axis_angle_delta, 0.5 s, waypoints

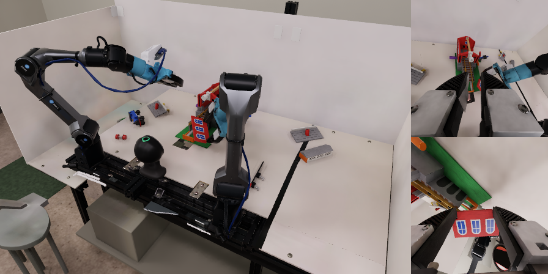R 277 -59 221, 4 56 -83, -72 -55 -41, 78. L 262 65 396, 74 -41 -54, -25 -91 34, 23. Camera -543 -509 840, 71 40 -57, 49 -87 0

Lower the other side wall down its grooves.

right position: 0.4 4.1 4.1; rotation: 0.64 0.34 -0.69 25.2; gripper: 3.7
left position: -0.1 -0.2 0.1; rotation: 0.18 -0.41 -0.89 0.9; gripper: 2.3
